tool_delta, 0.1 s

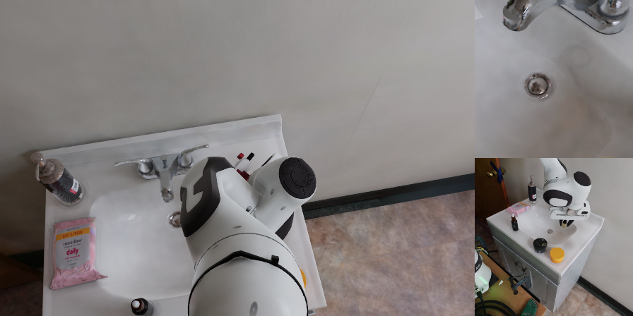R -9 885 319, -30 93 20, 60 3 80, 32. Camera 949, 0 89 45, 100 0 0

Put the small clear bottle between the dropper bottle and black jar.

R473407486509496466468
